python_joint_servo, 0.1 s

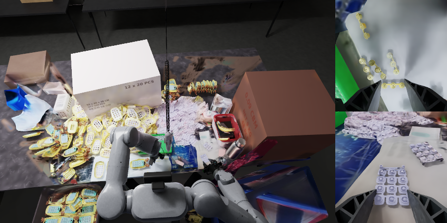R joints -135 -37 91 -99 42 -2 10, 311 -327 13, 75 28 -60, 33 -94 -3, 41. L joints 166 96 -112 -92 -74 16 -17, 341 47 15, 0 0 -100, -93 38 0, 31. Camera -126 -27 1407, 53 -3 -85, -5 -100 0
right.servo_j([-2.361, -0.649, 1.594, -1.731, 0.732, -0.036, 0.169])
right.gripper.move(0.041)
left.servo_j([2.904, 1.683, -1.948, -1.599, -1.297, 0.277, -0.296])
left.gripper.move(0.031)

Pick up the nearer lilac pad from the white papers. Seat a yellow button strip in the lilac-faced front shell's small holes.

right.servo_j([-2.362, -0.650, 1.594, -1.732, 0.732, -0.036, 0.168])
right.gripper.move(0.034)
left.servo_j([2.903, 1.683, -1.948, -1.600, -1.297, 0.277, -0.294])
left.gripper.move(0.024)
